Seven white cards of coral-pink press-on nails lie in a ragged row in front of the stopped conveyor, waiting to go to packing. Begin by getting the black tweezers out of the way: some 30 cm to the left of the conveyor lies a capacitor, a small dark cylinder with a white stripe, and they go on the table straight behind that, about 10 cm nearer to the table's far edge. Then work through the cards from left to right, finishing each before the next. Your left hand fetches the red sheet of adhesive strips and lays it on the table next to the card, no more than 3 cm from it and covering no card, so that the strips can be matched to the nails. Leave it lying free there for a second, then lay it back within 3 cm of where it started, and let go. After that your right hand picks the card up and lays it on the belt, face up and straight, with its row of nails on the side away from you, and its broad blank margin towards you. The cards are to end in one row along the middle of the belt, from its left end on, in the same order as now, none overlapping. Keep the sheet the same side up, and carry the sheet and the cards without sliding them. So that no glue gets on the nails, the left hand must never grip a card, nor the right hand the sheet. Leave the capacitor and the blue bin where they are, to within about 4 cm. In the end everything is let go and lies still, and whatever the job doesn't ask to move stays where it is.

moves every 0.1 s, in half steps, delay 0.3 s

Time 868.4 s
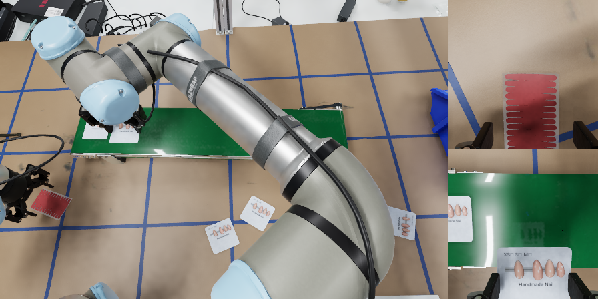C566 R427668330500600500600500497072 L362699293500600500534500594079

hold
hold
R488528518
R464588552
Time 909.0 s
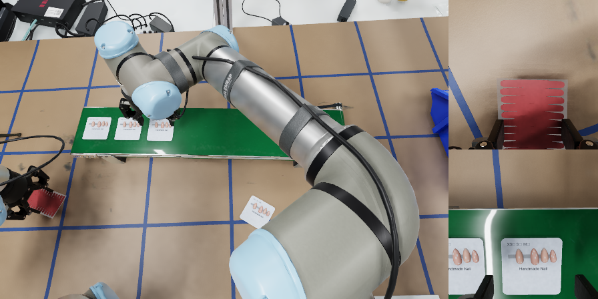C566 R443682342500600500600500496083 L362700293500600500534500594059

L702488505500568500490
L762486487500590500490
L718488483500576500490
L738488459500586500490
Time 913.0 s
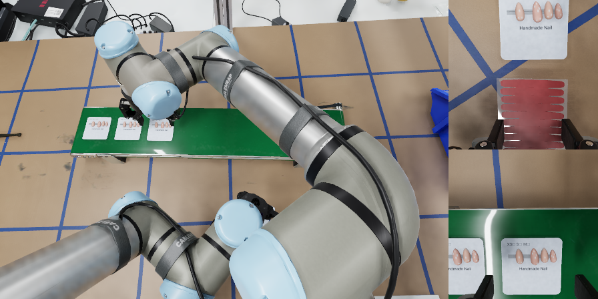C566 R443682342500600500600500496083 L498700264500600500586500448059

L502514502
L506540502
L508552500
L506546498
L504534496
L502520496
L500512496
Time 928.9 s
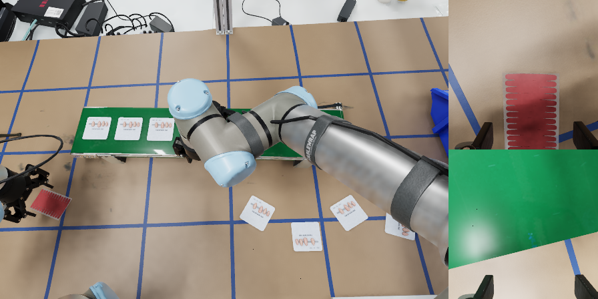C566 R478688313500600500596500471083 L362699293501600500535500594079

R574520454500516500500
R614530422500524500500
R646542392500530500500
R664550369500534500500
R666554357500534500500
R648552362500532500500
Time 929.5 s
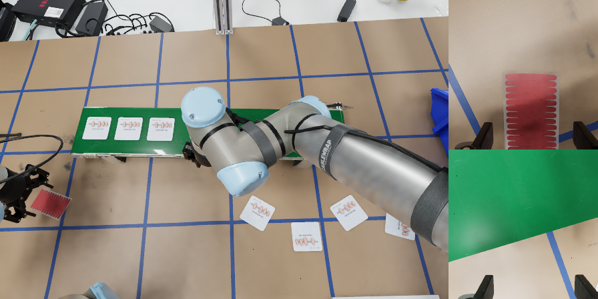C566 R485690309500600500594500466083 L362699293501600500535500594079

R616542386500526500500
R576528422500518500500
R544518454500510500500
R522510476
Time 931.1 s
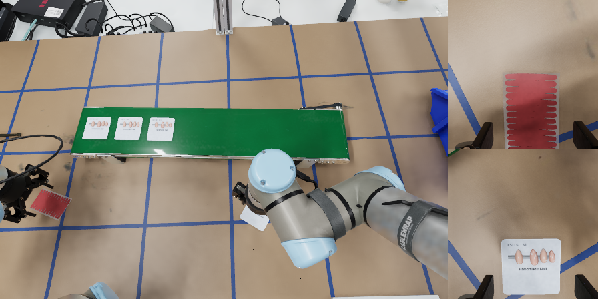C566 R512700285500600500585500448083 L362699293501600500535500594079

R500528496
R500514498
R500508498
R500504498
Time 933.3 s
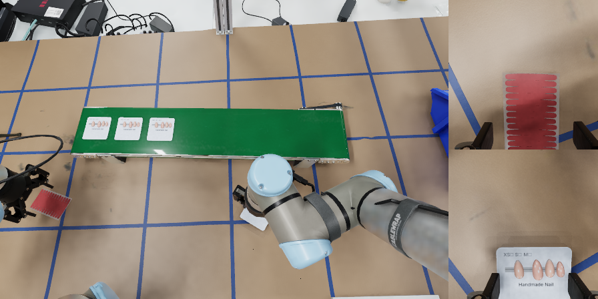C566 R512703284500600500585500448072 L362699293501600500535500594079

R500470502
R500480502
R500488502
R500492502
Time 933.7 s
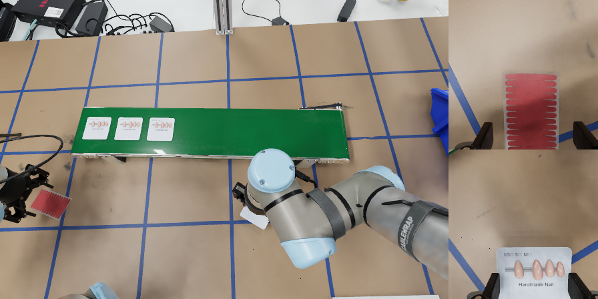C566 R512697284500600500585500448072 L362699293501600500535500594079

R500496502
hold
hold
hold
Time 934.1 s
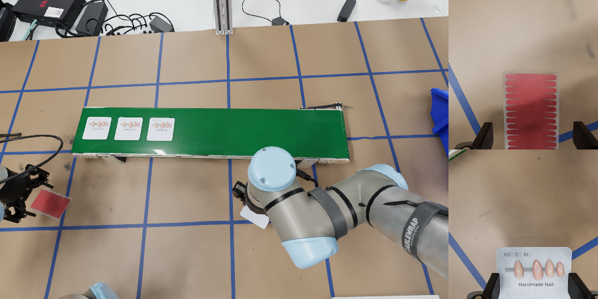C566 R512696284500600500585500448072 L362699293501600500535500594079

R494498510
R480488530500494500490
R458474562500484500490
R434460596498474500490
R408444628498464500490
R389432654498458500490
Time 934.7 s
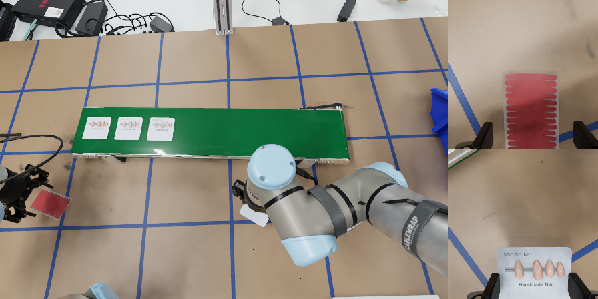C566 R511695286500600500586500449072 L362699293501600500535500594079

R373422666500452500490
R365418670500450500490
R365418664500448500490
R371422650500450500490
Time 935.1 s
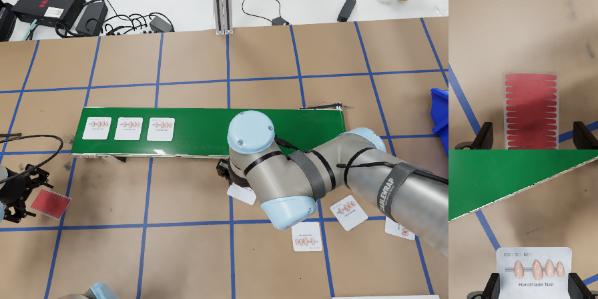C566 R500687303500600500593500463072 L362699293501600500535500594079

R382432630500454500490
R400444604500460500490
R426460574500470500490
R452476546498480500490
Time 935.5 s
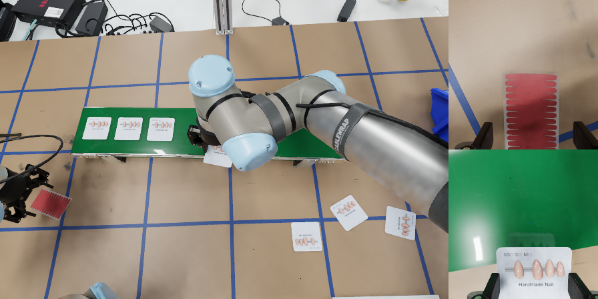C566 R484677323500600500599500483072 L362699293501600500535500594079

R472488524498490500490
R486496512
R492500504
R496502500
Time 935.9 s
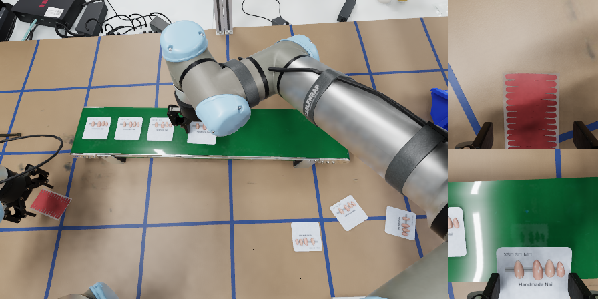C566 R475672332500600500600500495072 L362699293501600500535500594079

R496502498
R498504498
hold
hold
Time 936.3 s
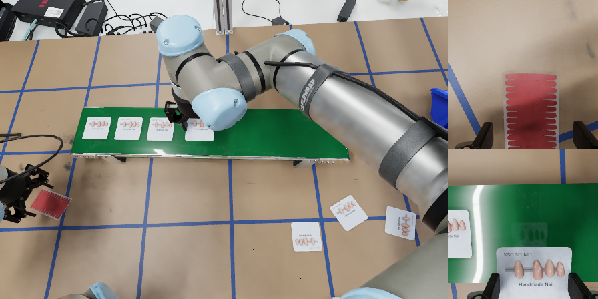C566 R475672332499600500600501495072 L362699293501600500535500594079

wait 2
R486534520
R458602554
R444636570
R450620562
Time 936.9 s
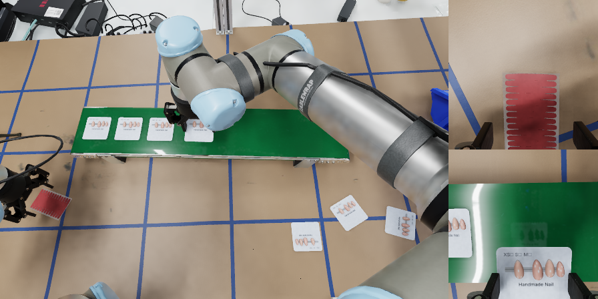C566 R474673332500600499600500495072 L362699293501600500535500594079

R466586544
R480550526
R490524514
R496508506
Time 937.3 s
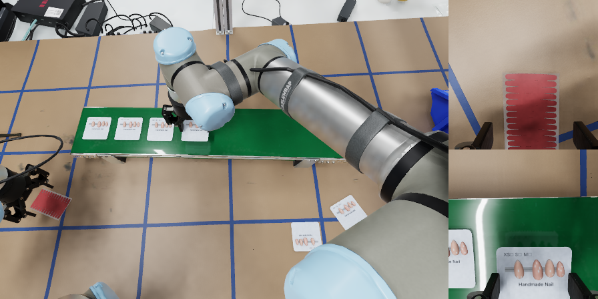C566 R469685339500600499600500495072 L362699293501600500535500594079

hold
R504494496
R504492494
R506492492
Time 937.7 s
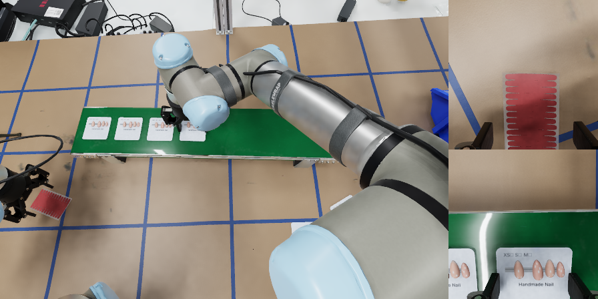C566 R467690342499600499600501495072 L362699293501600500535500594079

R506492492
R506492492
R506492492
R506492492
R506492492
R506492492500500498514
R506492492500500498511
R506480492500500498511
R506468492500498498511
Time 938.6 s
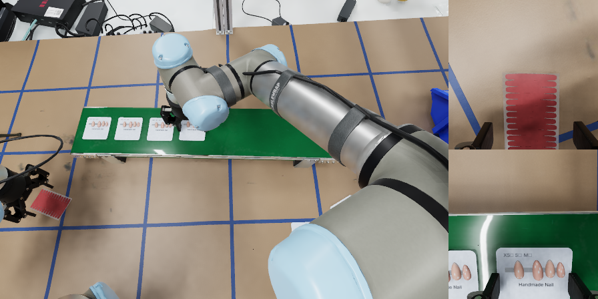C566 R467691342499600500600501495072 L362699293501600500535500594079

R506454492500500500505
R506442494
R506434494
R506446494
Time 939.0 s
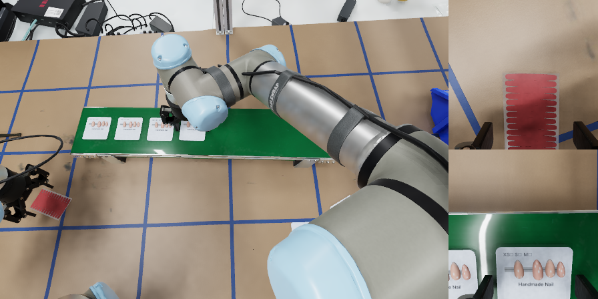C566 R467691342500600500600500495083 L362699293501600500535500594079

R506456494
R506468494
R506476494
R506478494
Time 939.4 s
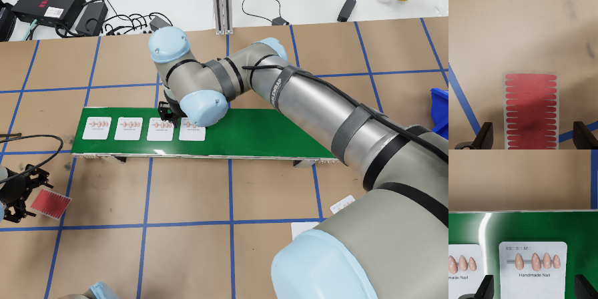C566 R467686342500600500600500495082 L362699293501600500535500594079

R506480494
R506482494
R506488496
R504494496
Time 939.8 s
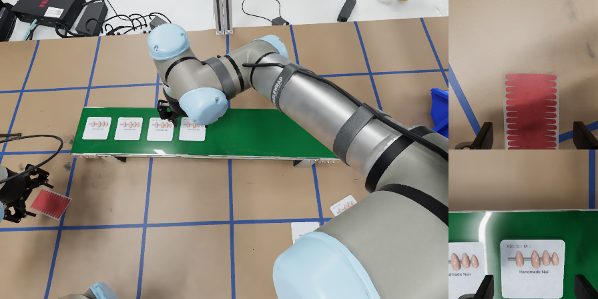C566 R467684342500600500600500495082 L362699293501600500535500594079

hold
hold
R498504500
R498506502
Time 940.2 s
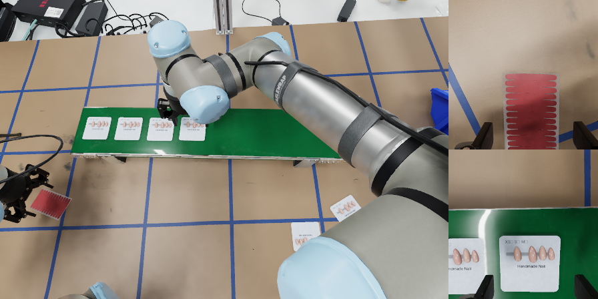C566 R467682341500600500600500495082 L362699293501600500535500594079

R498504502
R498504502
R498504502
hold
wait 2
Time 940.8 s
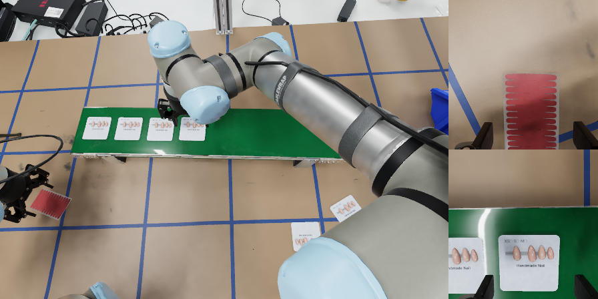C566 R467682341500600500600500495082 L362699293501600500535500594079

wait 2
L500518500
L500550500
L500566500
L502560498
L502544498
L502526498
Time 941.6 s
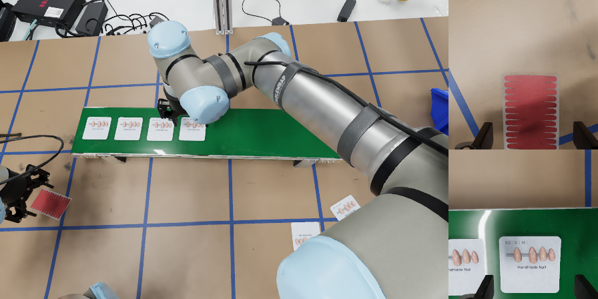C566 R467682341500600500600500495082 L361702294500600500535500594079

L502514498
L502508498
L502504498
hold
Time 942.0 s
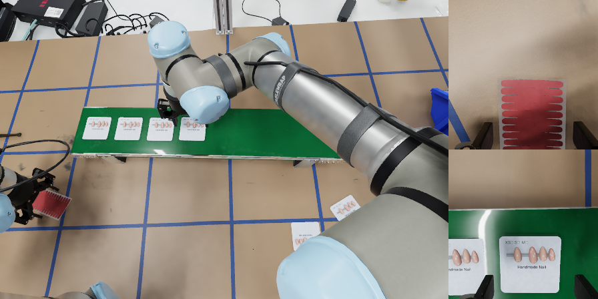C566 R467682341500600500600500495082 L361707293500600500534500594079

hold
hold
hold
L500500500500500500471
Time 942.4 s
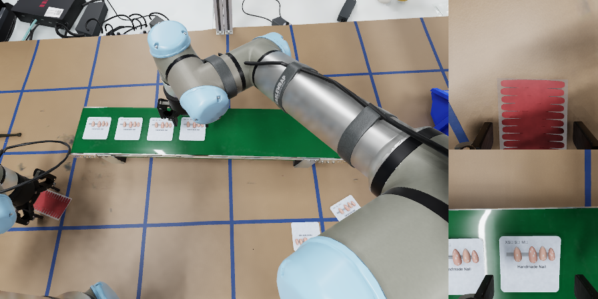C566 R467682341500600500600500495082 L361707293501600500534500594079

L500500500500500500471
L500500500500500500471
hold
L500500500500500500486
L500500500500500500491
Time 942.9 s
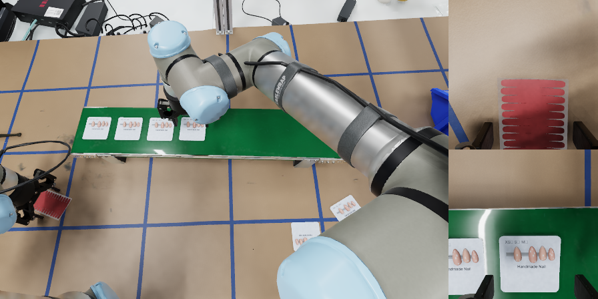C566 R467682341500600500600500495082 L362707293501600500534500594072

L500500500500500500491
L500500500500500500491
L500488500
L500476500
L500464500
L498454502
L498450504
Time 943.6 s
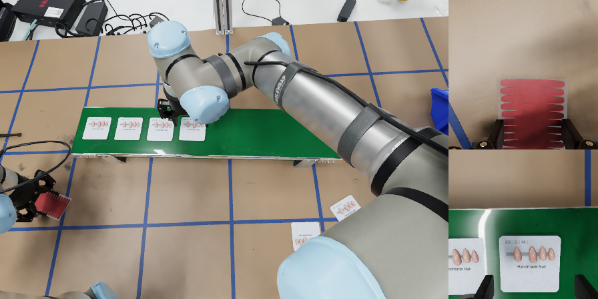C566 R467682341500600500600500495082 L362707293501600499534500594059

L498460504
L498472502
L498484502
L498490502
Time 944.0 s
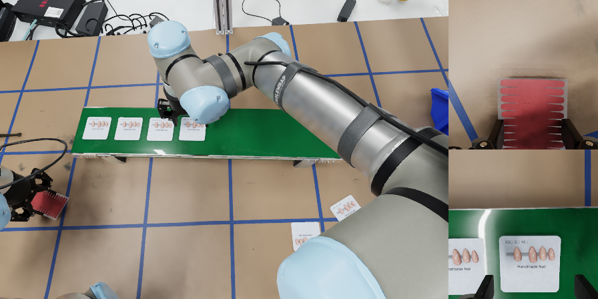C566 R467682341500600500600500495082 L362702293501600499534500594059

L498494502
L498496502
L498498502
hold
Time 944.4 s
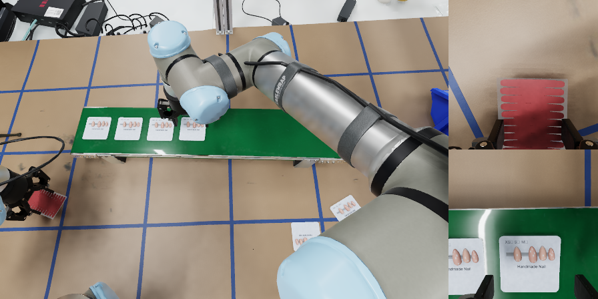C566 R467682341500600500600500495082 L362700293501600499534500594059

hold
L512500504500506502490
L550498512500524502490
L606496518500550500490
L672494517500580500490
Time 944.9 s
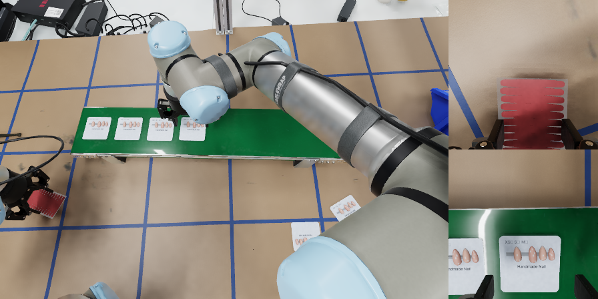C566 R467682341500600500600500495082 L362700293501600500535500594059

L732492507500606500490
L776492487500630500490
L724494481500606500490
L738496459498614500490
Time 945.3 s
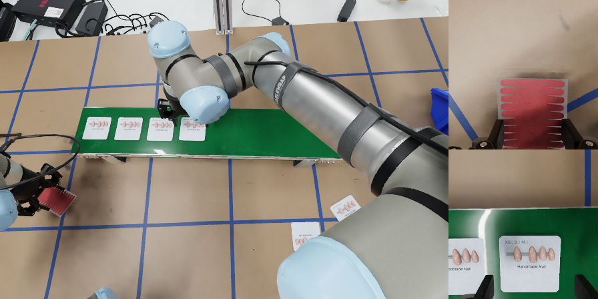C566 R467682341500600500600500495082 L372699296500600500551500586059

L740496435498620498490
L748496411498628498490
L692498421498602500490
L674498413498598500490
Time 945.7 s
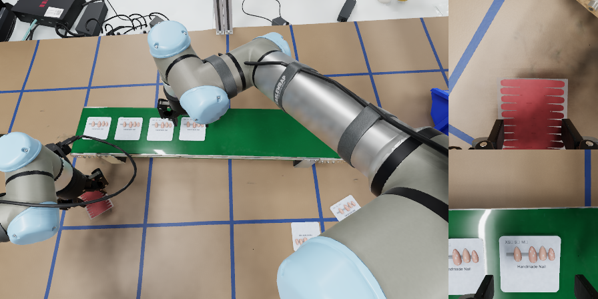C566 R467682341500600500600500495082 L402698295500600500585500552059

L644498416500584500490
L614500426500568500490
L578500444500548500490
L546502464498528500490
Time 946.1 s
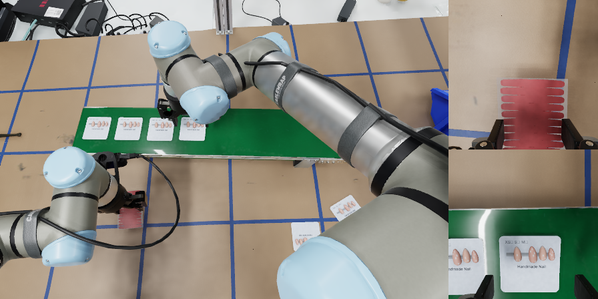C566 R467682341500600500600500495082 L430697284500600500600500504059

L524502480498516500490
L510502488498508500490
L504502492
L502502494
